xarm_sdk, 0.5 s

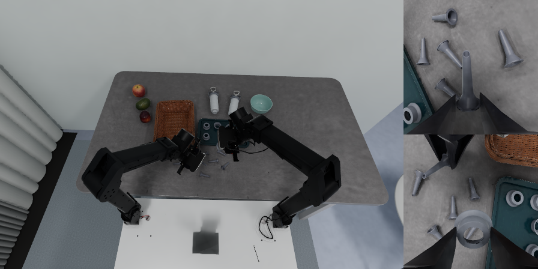R 271 -66 156, 18 45 -88, 97 9 24, 32. L 242 42 70, 20 -49 -85, -72 51 -47, 20. Camera -185 22 953, 54 0 -84, 2 -100 1
right.set_servo_cartesian([270.7, -66.2, 156.5, 164.7, -24.7, 101.8])
right.set_gripper_position(307)
left.set_servo_cartesian([242.3, 42.0, 70.2, -151.0, -14.8, -133.0])
left.set_gripper_position(198)

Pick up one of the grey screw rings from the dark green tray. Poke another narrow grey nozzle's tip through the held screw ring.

right.set_servo_cartesian([257.3, -63.6, 177.0, 160.5, -28.3, 105.2])
right.set_gripper_position(0)
left.set_servo_cartesian([269.9, -11.5, 107.1, -144.0, -52.5, -117.5])
left.set_gripper_position(0)
